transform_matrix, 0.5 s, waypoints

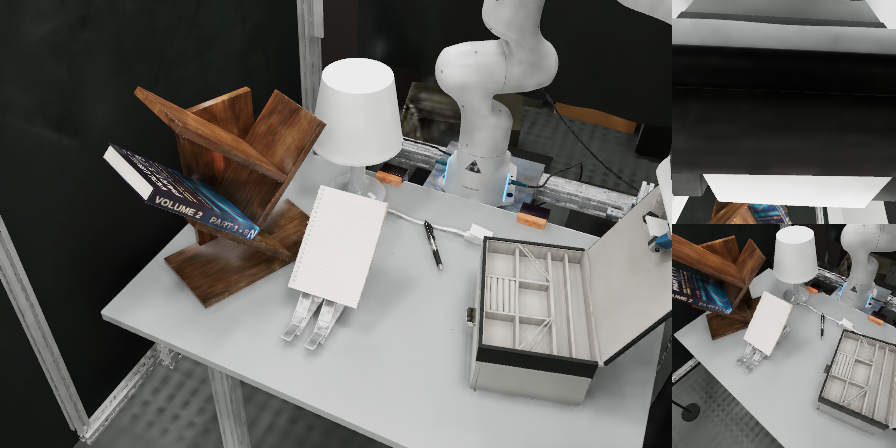R 443 353 275, 11 -45 -89, 97 25 0, 47. Camera 1295 259 919, -68 -33 -66, -44 90 0
matrix: -0.219 0.969 0.112 0.443 0.859 0.246 -0.450 0.353 -0.463 -0.003 -0.886 0.275; gripper: 0.047

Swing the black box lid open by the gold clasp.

matrix: -0.218 0.969 0.115 0.443 0.845 0.246 -0.474 0.363 -0.488 -0.006 -0.873 0.270; gripper: 0.036
